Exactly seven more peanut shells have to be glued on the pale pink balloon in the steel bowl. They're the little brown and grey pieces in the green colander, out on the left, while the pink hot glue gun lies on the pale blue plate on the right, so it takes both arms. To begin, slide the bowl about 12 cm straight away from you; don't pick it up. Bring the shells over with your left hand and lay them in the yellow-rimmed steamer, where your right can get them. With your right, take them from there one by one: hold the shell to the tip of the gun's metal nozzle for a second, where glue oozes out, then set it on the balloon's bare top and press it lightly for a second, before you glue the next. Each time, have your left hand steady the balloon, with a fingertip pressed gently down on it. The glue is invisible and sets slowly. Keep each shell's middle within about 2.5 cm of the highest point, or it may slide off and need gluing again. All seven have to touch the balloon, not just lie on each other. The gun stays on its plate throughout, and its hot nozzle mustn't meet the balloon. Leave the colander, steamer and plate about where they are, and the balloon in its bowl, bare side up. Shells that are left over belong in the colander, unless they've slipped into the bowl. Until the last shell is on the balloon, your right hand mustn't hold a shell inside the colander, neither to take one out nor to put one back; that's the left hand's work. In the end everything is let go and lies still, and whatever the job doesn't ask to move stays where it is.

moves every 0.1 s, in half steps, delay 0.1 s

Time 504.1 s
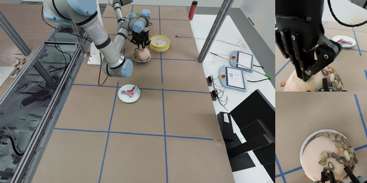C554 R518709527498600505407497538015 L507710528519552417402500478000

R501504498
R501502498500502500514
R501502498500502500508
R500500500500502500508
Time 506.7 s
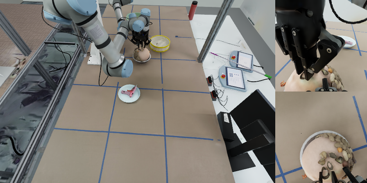C554 R518707527498600504407497538016 L507710528519552417402500478000

R504496500500502500492
hold
hold
hold
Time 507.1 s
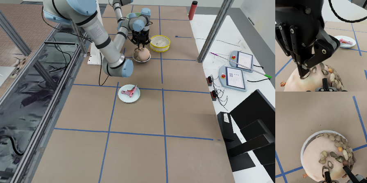C554 R518706527498600504408497538000 L507710528519552417402500478000

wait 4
R498504499
R498506499
R498508499
R498510499
R498512499
R498510499
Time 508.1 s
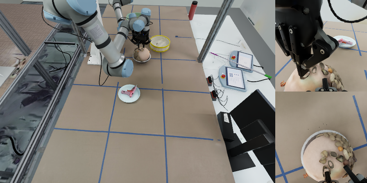C554 R518707527498600504408497539000 L507710528519552417402500478000

R497510501
R496510500 L500502500
R496512500 L500504500
R496510499 L500504500
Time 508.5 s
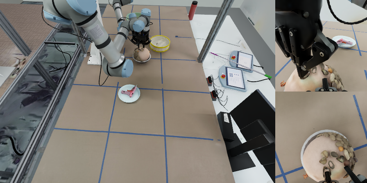C554 R519707527498600504408497539000 L507710528519552417402500478000

R496512499 L500504500
R496512499
R498510499
R498508499
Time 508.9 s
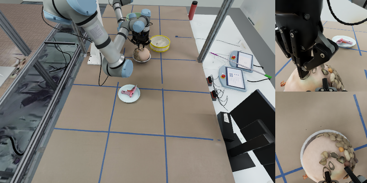C554 R518708527498600504408497539000 L507710529519552417402500478000

R498508499
R496506499
R496506499
R496506499
R498504499
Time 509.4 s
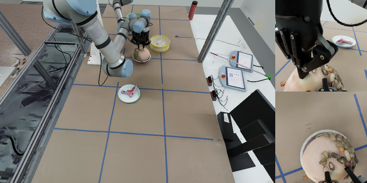C554 R518709527498600504408497539000 L507710528519552417402500478000

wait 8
R498484499 L500484500
R499468497 L500468500
R496428509494508498525 L491442539
R497390523491514496525 L483422579
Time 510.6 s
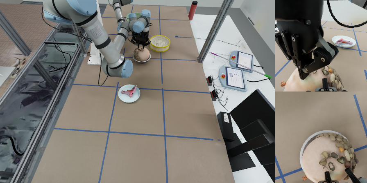C554 R518709527498600504408497539000 L506709528519552417402500478000

R501398524491514494525 L485434576
R501420520493512495525 L488450562
R502450512497508497510 L493470538
R503470508 L496482520
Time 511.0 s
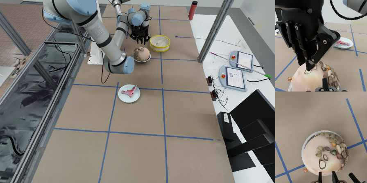C554 R517698529499600500410499543025 L505702536519552417402500478000

R502482505 L501490509
R503488503 L500494504
R504490501 L502496501
R504494501
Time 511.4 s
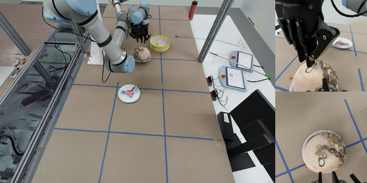C554 R517696530500600500411500545025 L504700538519552417402500478000

R504496500
hold
hold
hold
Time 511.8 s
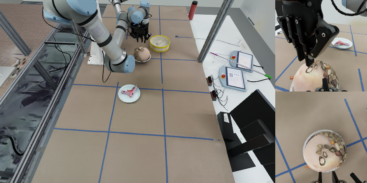C554 R518695530500600500411500545025 L504700538519552417402500478000

hold
R498504499
R498504499
R498504499
R498504499
R498504499
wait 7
L505494526
L520476590
L534446673
L540412751
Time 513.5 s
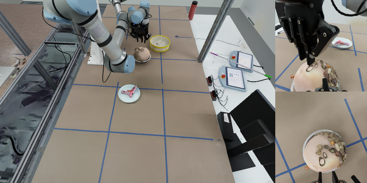C554 R518696530500600500411500545025 L505699542519552417402500478000

L531420717
L518400740
L502394727
L493402695
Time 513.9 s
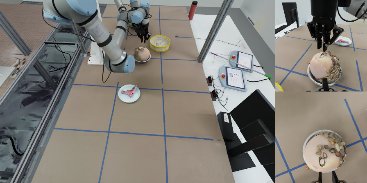C554 R517696530500600500411500545025 L509690569519552417402500478000

L491426641
L493452588
L497474546
L499486523
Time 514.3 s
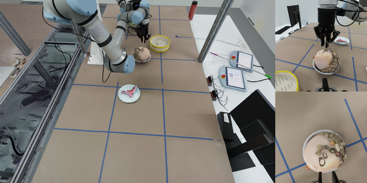C554 R517696530500600500411500545025 L508680588519552417402500478000

L500494511
L500496504
hold
hold
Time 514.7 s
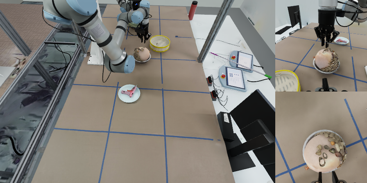C554 R517696530500600500411500545025 L508679590519552417402500478000

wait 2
R505502504
R514510519
R531524540503502499500
R552540568503506497500
R572556594506508496500
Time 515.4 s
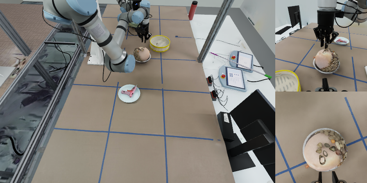C554 R519697532500600501411500545025 L508679590519552417402500478000

R589568616507510494500
R602580632507512492500
R611588643510514491500
R615594649510516491500
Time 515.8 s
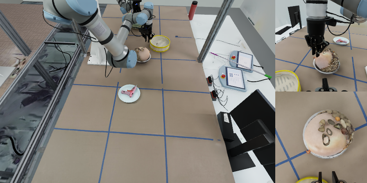C554 R529704545503600503412501548025 L508679590519552417403500478000

R613596649512516492500
R608596645512516492500
R601590635514516493500
R593584623514516493500
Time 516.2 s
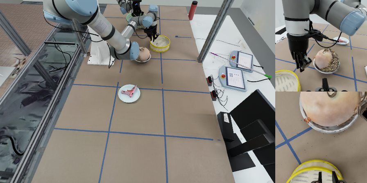C554 R543715563507599508416502554025 L508679590519552417402500478000

R582576608514516493500
R571568593511514494500
R558558577510514496500
R544548563510512496500
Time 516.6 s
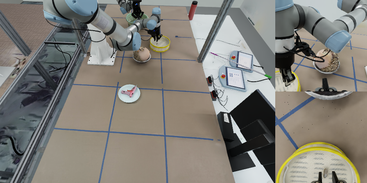C554 R555725577511599513420501560025 L508679590519552417402500478000

R533536548508510497500
R521526534505506498500
R511518522
R504512512
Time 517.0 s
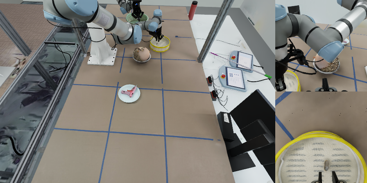C554 R559729582513598515422500563025 L508679590519552417402500478000

R500508506
R499506504
R497504503
R497502501
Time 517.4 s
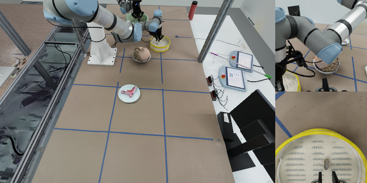C554 R560730583513598516423500563025 L508679590519552417402500478000

hold
hold
hold
hold
R499504497500504500500
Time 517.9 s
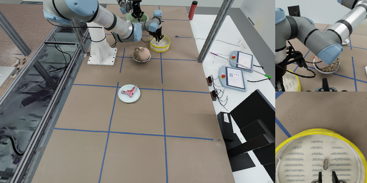C554 R559730584513598516423500563025 L508679590519552417402500478000

R498512495499508502500
R498516495499510502500
R499520493497512501500
R498520495497514501500
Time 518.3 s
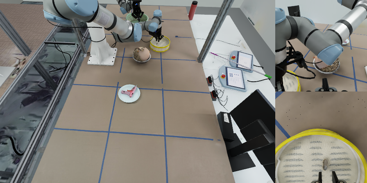C554 R559731583513598515424500566025 L508679590519552417402500478000

R499516497497512501500
R498510499499510502500
R498510499499508502500
R500510500
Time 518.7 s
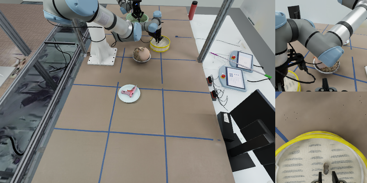C554 R559733583513598514427500569025 L508679590519552417402500478000

R499510502
R499510502
R501510503
R502510501
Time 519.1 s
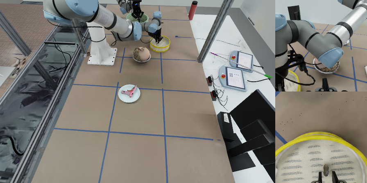C554 R559734583513598513429500570025 L508679590519552417402500478000

R502508501
R502508501
R499508502
R499508502
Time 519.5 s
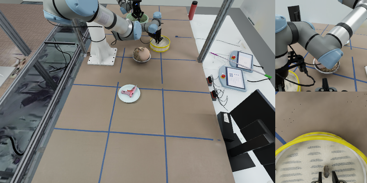C554 R559735583513598513429500570025 L508679590519552417402500478000

R499508502
R501506503
R502506501
R502506501
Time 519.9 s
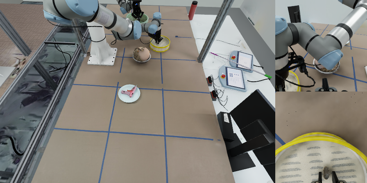C554 R559736583513598513429500570025 L508679590519552417402500478000

R502504501
R500504500
R499504502
hold
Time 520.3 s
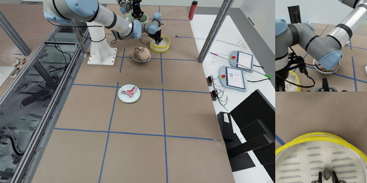C554 R559737583513598513429500570025 L508679590519552417402500478000

hold
hold
hold
hold
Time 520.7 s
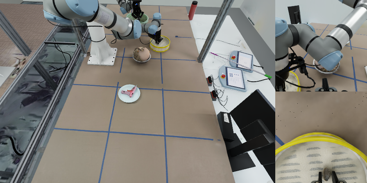C554 R559737583513598513429500570025 L508679590519552417402500478000

hold
R502500501501500498475
R500500500500500500475
R500500500500500500475
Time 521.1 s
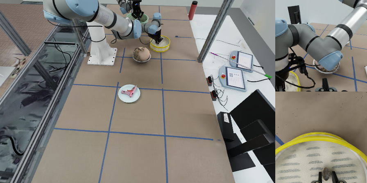C554 R559737583513598513429500570025 L508679590519552417402500478000

hold
R501500498500500500488
R501500498500500500488
R501500498500500500488
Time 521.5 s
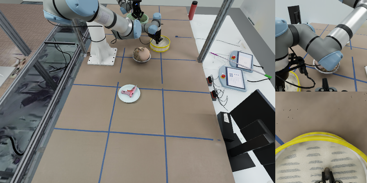C554 R559737583513598514429500570012 L508679590519552417402500478000

hold
R500504496
R500504496
R501504496
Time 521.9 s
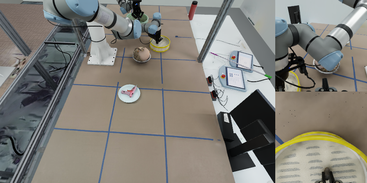C554 R559737583513598514429500570012 L508679590519552417402500478000

R498476488497496501490
R493448480497494501490
R484414459494488504490
R481386439491482505490
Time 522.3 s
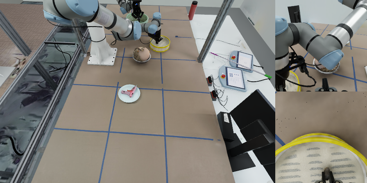C554 R558734582512598513428500569012 L508679590519552417402500478000

R473370422489478506490
R468362412488474508490
R466356407487474510490
R465354404487474510490
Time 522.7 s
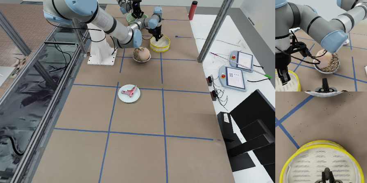C554 R555719573508599509421501562012 L508679590519552417402500478000

R465354404487472510490
R465354404487472510490
R465354404486472509490
R465356404486472509490
